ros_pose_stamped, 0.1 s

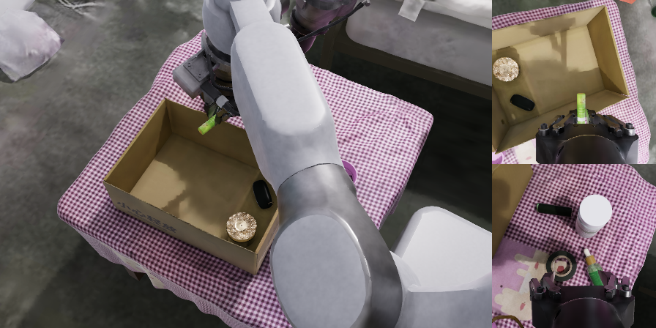R 583 -157 60, 19 9 -98, 48 -88 1, 75. L 608 47 153, 24 -5 -97, 95 -21 25, 14. Camera 284 457 869, 27 -43 -86, -85 -53 0
right_pose: {position: {x: 0.5831, y: -0.1569, z: 0.0596}, orientation: {x: -0.963, y: -0.248, z: -0.104, w: 0.020}}
right_gripper: {position: 0.0753}
left_pose: {position: {x: 0.6077, y: 0.0472, z: 0.1528}, orientation: {x: 0.772, y: 0.622, z: 0.080, w: 0.098}}
left_gripper: {position: 0.0141}

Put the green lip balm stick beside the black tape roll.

right_pose: {position: {x: 0.5882, y: -0.1638, z: 0.0632}, orientation: {x: -0.957, y: -0.274, z: -0.092, w: 0.014}}
right_gripper: {position: 0.0769}
left_pose: {position: {x: 0.5980, y: 0.0274, z: 0.1528}, orientation: {x: 0.779, y: 0.614, z: 0.079, w: 0.098}}
left_gripper: {position: 0.0000}
